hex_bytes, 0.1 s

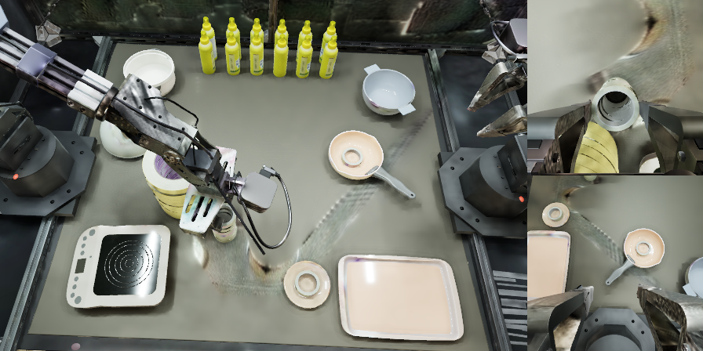R 340 462 351, -51 86 0, 0 0 100, 43. L -62 638 266, 21 97 -7, -29 -1 -96, 45. Camera 730, 1 88 48, 100 -2 0

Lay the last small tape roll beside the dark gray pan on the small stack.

800800800800800800364800800800800800800616
